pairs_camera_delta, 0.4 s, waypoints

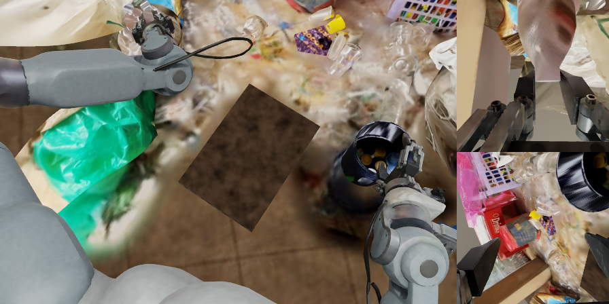R 347 -4 866, 21 -57 80, -34 72 60, 84. L -194 -331 990, -26 -60 75, -93 37 -3, 22. Camera 1189, 0 -29 -96

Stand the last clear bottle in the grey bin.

R: rotation rx=+0.1 ry=+0.0 rz=+0.0 grip=+1 | L: position x=+5 y=+17 z=+64 rotation rx=+0.4 ry=+0.0 rz=-0.2 grip=-22
